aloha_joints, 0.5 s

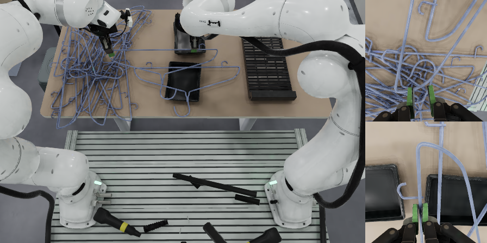R joints 12 20 27 -100 -10 117 133, 519 -34 111, 0 -1 -100, -100 -1 0, 4. L joints -6 -9 -7 -129 -3 119 61, 474 292 147, -4 -5 -100, -95 -31 5, 20. Camera -192 7 945, 42 0 -91, 0 -100 0
[-0.108, -0.159, -0.117, -2.245, -0.053, 2.070, 1.063, 0.25, 0.216, 0.343, 0.475, -1.742, -0.177, 2.037, 2.323, 0.05]

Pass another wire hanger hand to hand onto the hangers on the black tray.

[-0.086, -0.140, -0.145, -2.269, -0.038, 2.130, 0.687, 0.24, 0.140, 0.180, 0.461, -1.993, -0.102, 2.153, 2.226, 0.00]
